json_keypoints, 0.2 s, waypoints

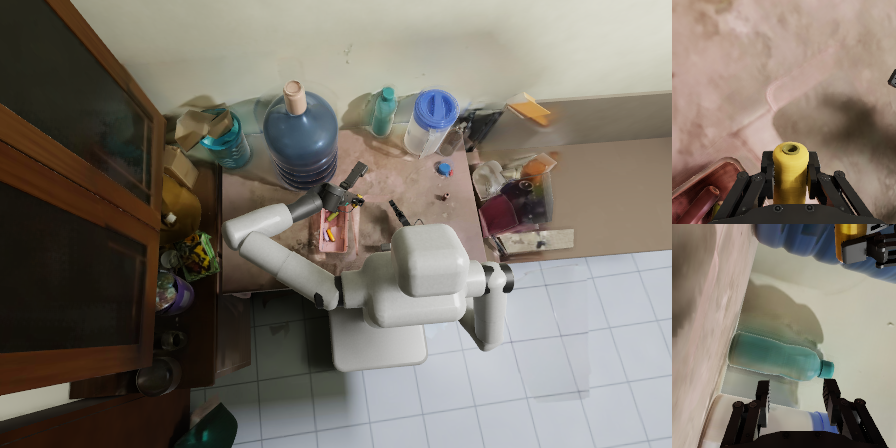R 358 -50 102, 90 44 -1, -12 26 96, 42. L 385 85 122, 28 -42 -86, -64 -76 16, 23. Camera -104 215 1419, 29 -3 -96, -8 -100 0
{"right": {"points": [249.6, -102.9, 103.6, 361.2, -58.5, 73.0, 353.9, -42.3, 132.0]}, "left": {"points": [351.6, 134.7, 225.8, 371.6, 68.4, 125.4, 399.0, 101.0, 118.6]}}

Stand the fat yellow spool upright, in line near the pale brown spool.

{"right": {"points": [248.0, -77.8, 132.5, 360.9, -32.7, 108.3, 346.8, -10.0, 164.4]}, "left": {"points": [366.5, 114.4, 253.9, 395.8, 49.1, 156.3, 414.5, 75.3, 149.9]}}
